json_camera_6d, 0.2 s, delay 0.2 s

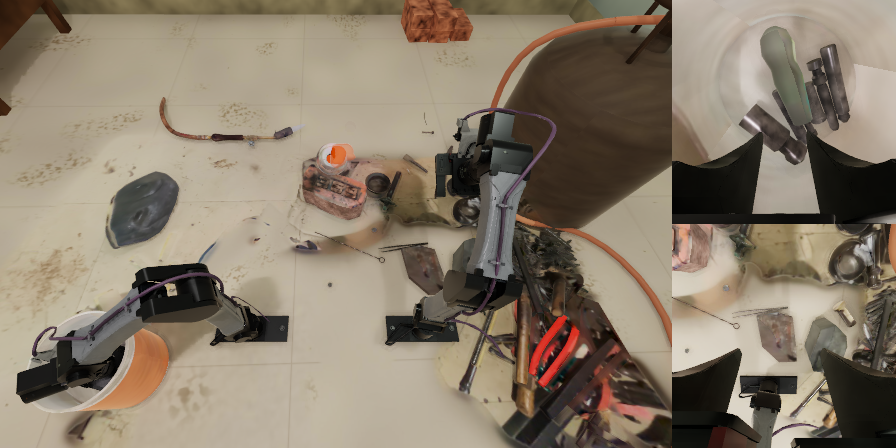R 304 -80 789, -2 1 100, 100 -1 2, 87. L -541 372 781, -39 37 84, 28 -82 49, 47. Camera 944, 2 -51 -86
{"right": {"position": [0.304, -0.080, 0.789], "rotation": [-0.013, -1.000, 0.006, 1.000, -0.012, 0.017], "gripper": 0.087}, "left": {"position": [-0.541, 0.372, 0.781], "rotation": [-0.877, -0.428, -0.216, 0.282, -0.825, 0.490], "gripper": 0.047}}

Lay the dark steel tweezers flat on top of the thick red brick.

{"right": {"position": [0.304, -0.080, 0.789], "rotation": [-0.013, -1.000, 0.006, 1.000, -0.012, 0.017], "gripper": 0.087}, "left": {"position": [-0.540, 0.346, 0.742], "rotation": [-0.879, -0.424, -0.218, 0.280, -0.829, 0.484], "gripper": 0.047}}
